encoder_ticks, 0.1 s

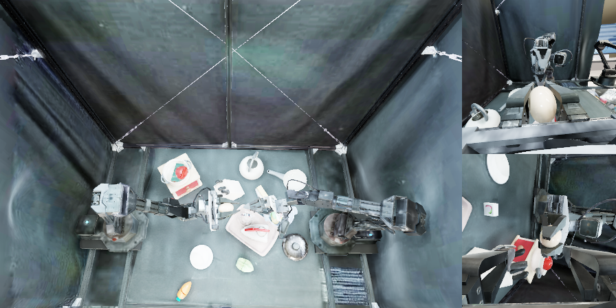R joints -19 -26 51 93 24 164, 44 -81 236, -12 92 -38, -9 37 93, 60. L joints 7 12 43 2 -68 0, 48 -35 233, 8 -98 21, -100 -8 -1, 22. Camera -228 -13 1246, 45 0 -89, 1 -100 0
1830,1757,2629,3107,2322,3916,60,2124,2187,2536,2065,1278,2046,22

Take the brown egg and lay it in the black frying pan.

1818,1754,2627,3146,2322,3918,61,2124,2187,2536,2065,1278,2046,10
